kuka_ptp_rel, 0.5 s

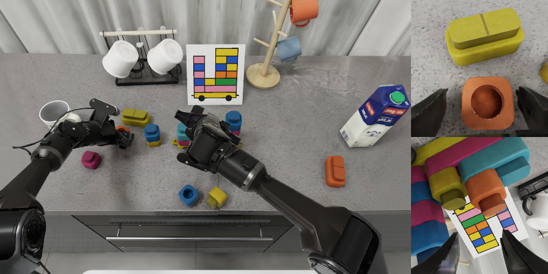R joints 49 107 -103 -40 62 -93, 392 -5 164, 75 0 -66, 28 90 32, 44. L joints 2 100 -67 -41 30 58, 446 259 32, 59 -25 -76, -40 -92 0, 65. Camera -3 5 697, 55 -1 -84, 0 -100 1

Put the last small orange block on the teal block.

R: PTP_REL {A1 -2.52, A2 -3.03, A3 2.90, A4 7.21, A5 -1.02, A6 13.41}
R: GRIP(44.8)
L: PTP_REL {A1 0.11, A2 0.24, A3 -0.37, A4 0.31, A5 0.54, A6 -0.44}
L: GRIP(6.8)
